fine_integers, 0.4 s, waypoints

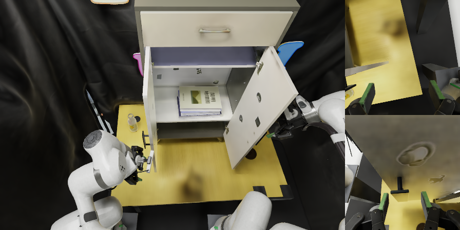R 402 -454 578, -5 70 -71, 100 8 1, 60. L 211 124 536, 4 -36 -93, -99 11 -9, 91. Camera -88 11 1443, 54 -1 -84, 2 -100 3
40226,-45413,57793,-16789,-18353,-6992,6037,21099,12411,53608,19144,-21726,4466,9080

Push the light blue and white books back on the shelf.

30621,-47675,59700,-18393,-18596,-7608,6027,24090,2123,47240,23090,-23207,3135,9080
